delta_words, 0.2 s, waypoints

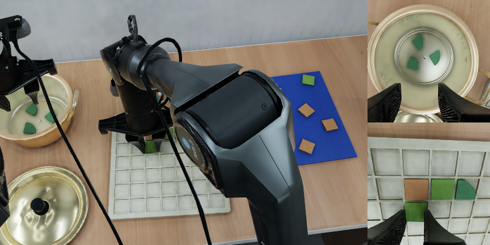R -65 632 330, 9 99 -13, 100 -8 6, 24. L -294 538 372, -4 99 10, 94 0 35, 44. Camera 655, 0 86 52, 100 0 0

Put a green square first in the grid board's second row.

R tipaway 0 open 15 L right 0 open 1
